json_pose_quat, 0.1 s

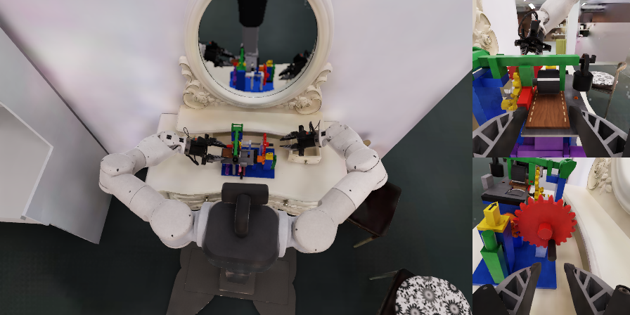R 484 -181 113, 9 86 -50, 99 -1 16, 31. L 407 93 138, 0 -97 -26, -100 0 -1, 51. Camera -199 12 1242, 47 2 -88, 6 -100 1
{"right": {"position": [0.484, -0.181, 0.113], "rotation": [0.300, -0.587, -0.635, -0.403], "gripper": 0.031}, "left": {"position": [0.407, 0.093, 0.138], "rotation": [0.427, 0.558, -0.564, 0.433], "gripper": 0.051}}

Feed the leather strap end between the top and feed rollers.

{"right": {"position": [0.484, -0.182, 0.113], "gripper": 0.030}, "left": {"position": [0.406, 0.102, 0.141], "rotation": [0.427, 0.558, -0.565, 0.432]}}
